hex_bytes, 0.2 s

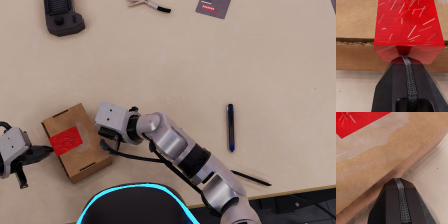R -159 752 278, -80 58 14, 18 1 98, 0. L -271 738 230, 71 58 40, 50 0 -87, 0. Camera 791, -1 92 40, 100 1 0

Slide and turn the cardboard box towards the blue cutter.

77C78E72B7D084581DFFF87483589777C7AF874FFF
